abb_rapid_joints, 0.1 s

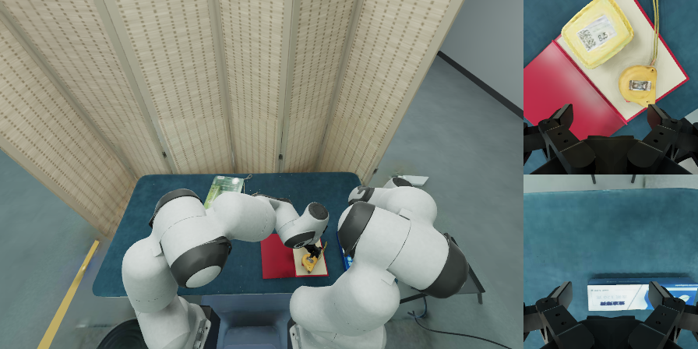R joints -18 2 -15 -142 1 143 8, 395 -511 147, -1 0 -100, -100 -4 1, 85. L joints -50 15 -8 -128 5 142 -73, 288 -208 119, 1 2 -100, -56 -83 -2, 85. Camera -112 -48 1077, 65 3 -76, 6 -100 0
T_ROB_R: MoveAbsJ [-18.3,2.3,-15.0,-141.6,1.2,143.4,8.0], vmax, fine, tool0;
T_ROB_R: g_MoveTo 84.9;
T_ROB_L: MoveAbsJ [-49.9,15.1,-8.1,-128.5,5.3,142.4,-73.0], vmax, fine, tool0;
T_ROB_L: g_MoveTo 84.9;

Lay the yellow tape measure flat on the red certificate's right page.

T_ROB_L: MoveAbsJ [-47.1,6.9,-8.4,-136.3,2.0,142.9,-68.0], vmax, fine, tool0;
T_ROB_L: g_MoveTo 85.0;
